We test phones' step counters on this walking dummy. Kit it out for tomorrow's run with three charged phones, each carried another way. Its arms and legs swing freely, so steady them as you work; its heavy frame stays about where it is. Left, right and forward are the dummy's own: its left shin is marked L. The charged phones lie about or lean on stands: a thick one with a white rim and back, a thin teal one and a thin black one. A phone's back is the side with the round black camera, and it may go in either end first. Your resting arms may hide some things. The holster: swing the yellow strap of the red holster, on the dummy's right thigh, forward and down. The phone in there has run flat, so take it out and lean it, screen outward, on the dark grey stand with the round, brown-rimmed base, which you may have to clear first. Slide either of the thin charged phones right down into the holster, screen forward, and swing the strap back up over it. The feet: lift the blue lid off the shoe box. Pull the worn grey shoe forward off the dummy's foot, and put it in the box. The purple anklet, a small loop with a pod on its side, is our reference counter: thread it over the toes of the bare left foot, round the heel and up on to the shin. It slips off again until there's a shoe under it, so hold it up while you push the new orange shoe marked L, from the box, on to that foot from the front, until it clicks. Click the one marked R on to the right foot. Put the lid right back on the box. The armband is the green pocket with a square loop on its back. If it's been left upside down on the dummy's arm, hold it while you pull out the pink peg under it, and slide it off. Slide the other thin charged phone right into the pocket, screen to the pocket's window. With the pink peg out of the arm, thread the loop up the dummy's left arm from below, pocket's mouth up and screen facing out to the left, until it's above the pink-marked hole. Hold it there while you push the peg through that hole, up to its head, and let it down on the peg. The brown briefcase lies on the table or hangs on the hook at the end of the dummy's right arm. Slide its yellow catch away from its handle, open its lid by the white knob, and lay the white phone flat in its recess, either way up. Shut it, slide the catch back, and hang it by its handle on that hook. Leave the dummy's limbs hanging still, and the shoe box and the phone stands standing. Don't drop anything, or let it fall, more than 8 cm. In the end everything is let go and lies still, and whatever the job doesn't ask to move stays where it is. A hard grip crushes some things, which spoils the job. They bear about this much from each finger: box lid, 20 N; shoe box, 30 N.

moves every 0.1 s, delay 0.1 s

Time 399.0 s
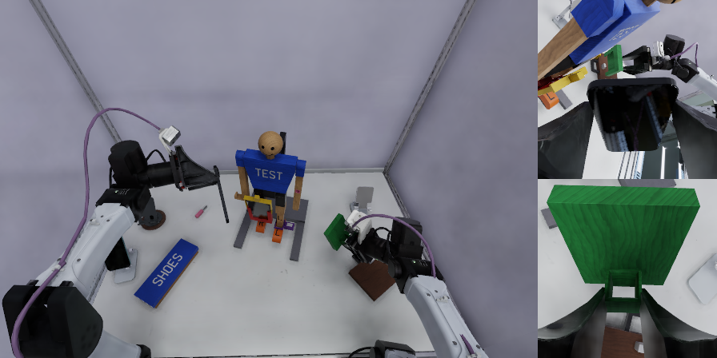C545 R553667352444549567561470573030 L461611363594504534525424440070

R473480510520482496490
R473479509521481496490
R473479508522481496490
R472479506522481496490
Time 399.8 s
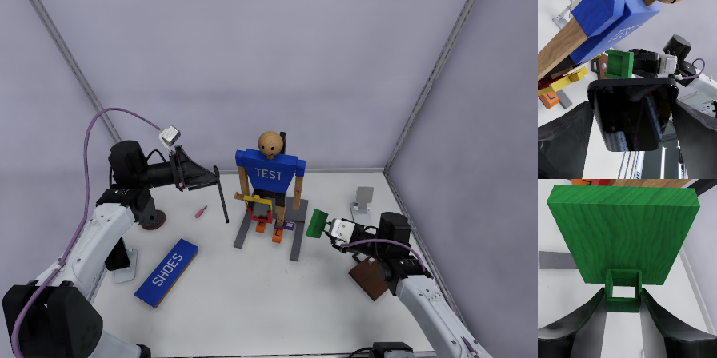C545 R536655356424530558531438572030 L461611363594504534525424440070

R472479497523483496490
R472480495523483497490
R473480493523483497490
R474481491523484497490
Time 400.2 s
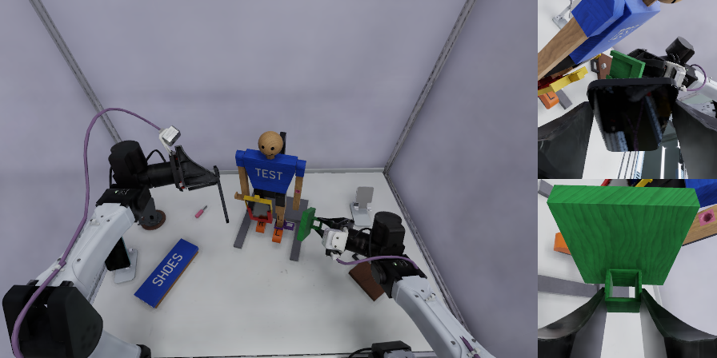C545 R527648354415520549517423561030 L461611363594504534525424440070

R474482490523484498490
R474482488523484498490
R475482487524484498490
R476483484524485499490
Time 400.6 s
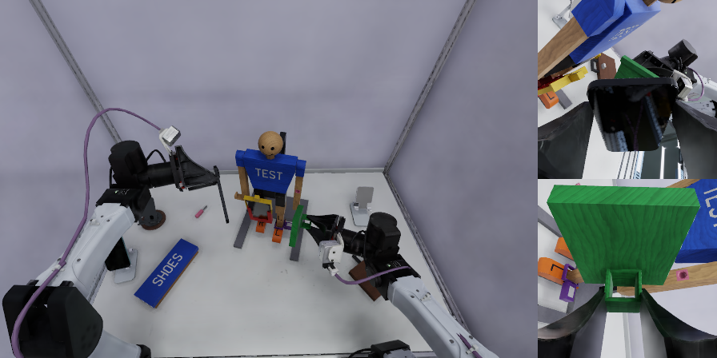C545 R518641351408511537507411544030 L461611363594504534525423441070

R477483483524485499490
R478485481523486500490
R479484480523486500490
R478487481523487501490
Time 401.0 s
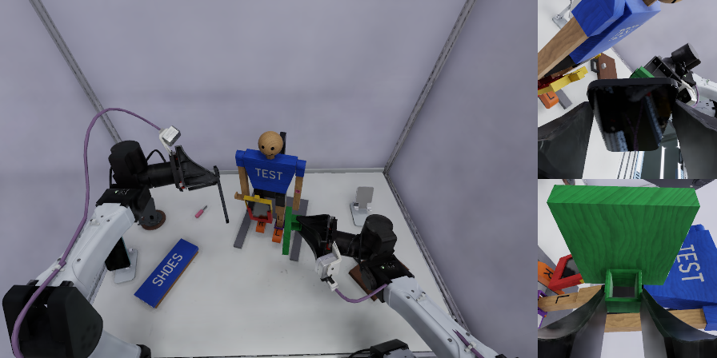C545 R510635344403504523502403523030 L461611363594504534525423441070

R477488483523487501490
R474491488523488502490
R471492491524488502490
R466493497525489503490
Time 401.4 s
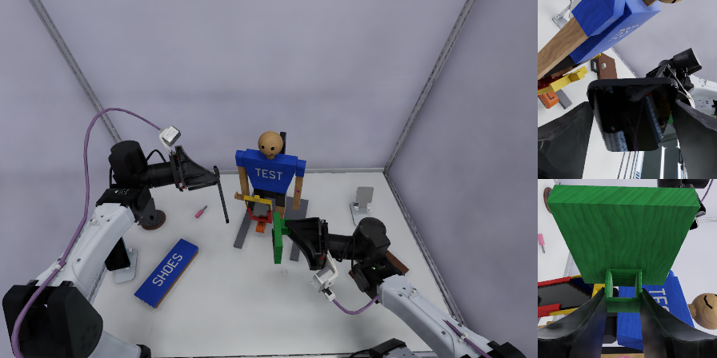C545 R502631338400498507502400501030 L461611363594504534525423441070

R463491501526489504490
R463489504525491505490
R467486505523493507490
R473487504520496507490
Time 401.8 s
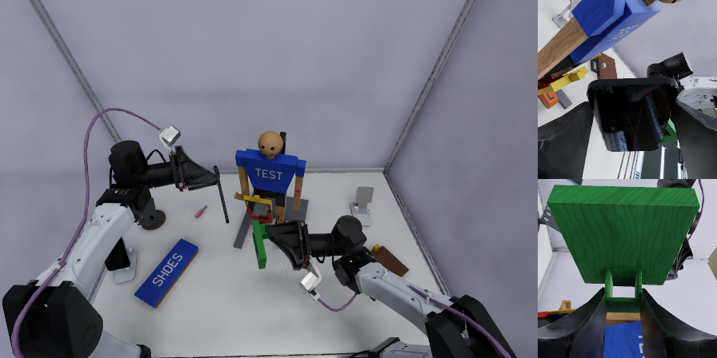C545 R490632336401496491505402482030 L461611363594504534525423441070

R479489504516497506490
R483490504514499505490
R487490504511500505490
R488494504509500504490
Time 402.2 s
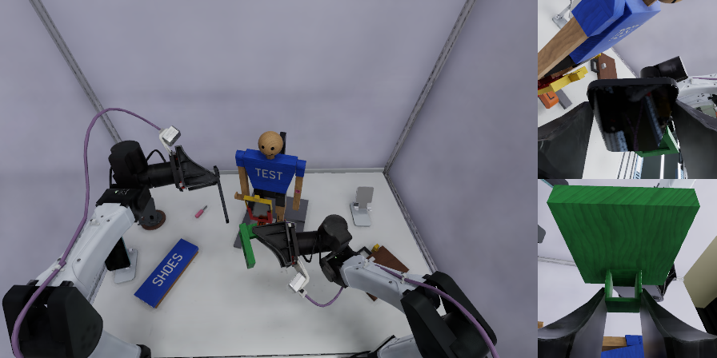C545 R482631334402493483512406469030 L461611363594504534525423441070

R490496505506501503490
R490496507505501503490
R490496507505501503490
R490497507505501503490
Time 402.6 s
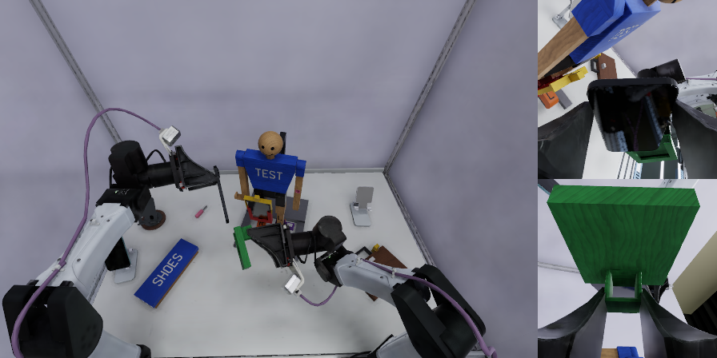C545 R479631333402492480515408464030 L461611363594504534525423441070

R492497507504502502490
R496496507503503502490
R498495507502503502490
R498495508501503502490
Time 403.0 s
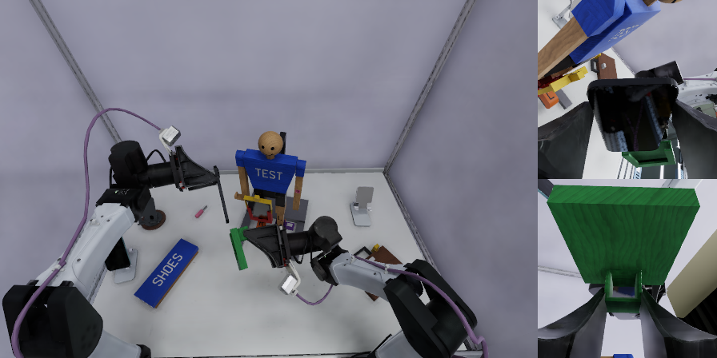C545 R477632333403492478517410460030 L461611363594504534525423441070

R498496509500503501490
R498497509499503501490
R499498508499503500490
R499500507498503500490
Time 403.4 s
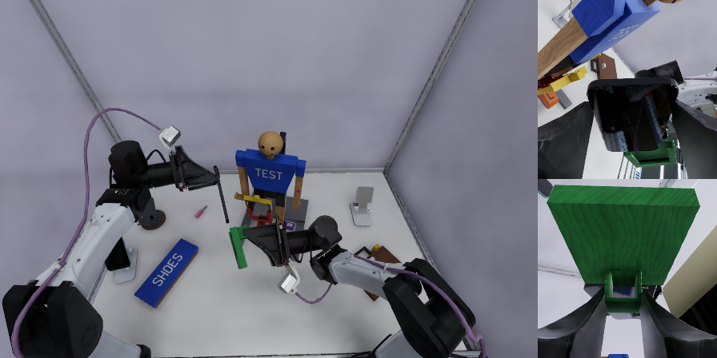C545 R477631333403491478518411459030 L461611363594504534525423441070

R500500506498503500490
R500501505498503500490
R500501504
R500502502
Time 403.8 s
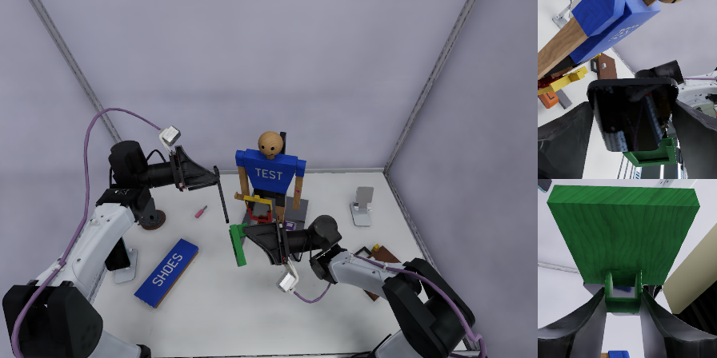C545 R477630334403490480518411459030 L461611363594504534525423441070

R500502501
R500502500
R500502499
hold
